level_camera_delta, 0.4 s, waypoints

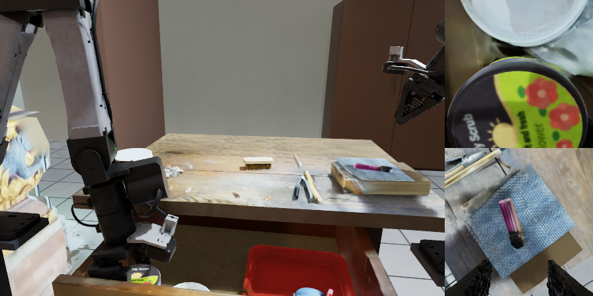R 378 125 651, -38 87 31, 65 1 76, 43. L -161 397 486, 19 98 -4, -16 -1 -99, 88. Camera 287, 0 29 96, 100 0 0

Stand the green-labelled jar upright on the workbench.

R500500500500500500501 L500477503501500501487
